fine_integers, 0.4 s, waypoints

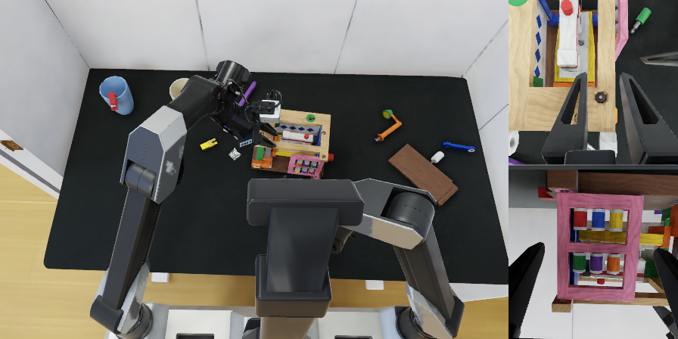R 311 -75 86, 86 -11 -50, 13 99 0, 94. L 389 9 171, -7 -70 -71, -99 11 -1, 29. Camera -30 40 968, 39 1 -92, 1 -100 -1
31057,-7537,8568,1339,20917,-795,9415,38853,892,17132,16499,-18422,6932,2906

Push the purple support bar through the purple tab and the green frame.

31071,-7519,8584,1348,20912,-785,9458,46314,5924,20843,20726,-17374,9031,2566
